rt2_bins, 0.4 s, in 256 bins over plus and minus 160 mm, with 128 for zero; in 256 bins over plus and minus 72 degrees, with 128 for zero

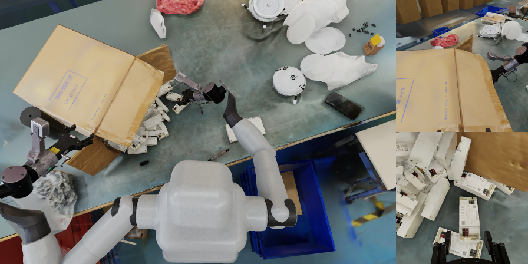R 555 102 66, 27 62 -74, 89 -46 -6, 54. L 263 423 397, 75 -35 -56, -42 -91 1, 71. Camera -5 6 1259, 30 1 -95, 1 -100 -1

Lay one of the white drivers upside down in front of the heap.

0 132 134 110 128 128 129 86 128 128 128 128 128 128 0
